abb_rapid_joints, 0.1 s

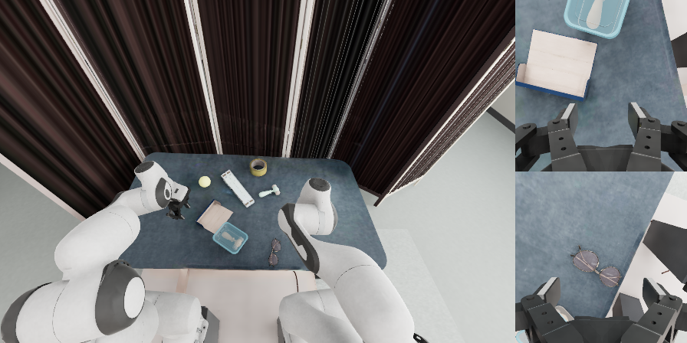R joints 5 -42 -5 -162 2 120 27, 313 -230 257, 1 9 -100, -94 -33 -4, 80. L joints -5 -21 14 -147 -6 127 73, 411 285 249, 3 -17 -98, -96 27 -7, 50. Camera -111 -53 1127, 66 -1 -75, -1 -100 0
T_ROB_R: MoveAbsJ [5.5,-42.5,-5.2,-162.0,1.7,120.4,26.6], vmax, fine, tool0;
T_ROB_R: g_MoveTo 80.0;
T_ROB_L: MoveAbsJ [-4.6,-21.2,13.8,-147.2,-6.2,126.6,73.2], vmax, fine, tool0;
T_ROB_L: g_MoveTo 49.5;

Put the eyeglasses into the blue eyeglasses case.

T_ROB_R: MoveAbsJ [7.1,-42.2,-7.1,-163.8,2.0,122.9,22.8], vmax, fine, tool0;
T_ROB_L: MoveAbsJ [-6.2,-14.0,17.4,-143.2,-10.9,128.2,81.5], vmax, fine, tool0;
T_ROB_L: g_MoveTo 42.0;
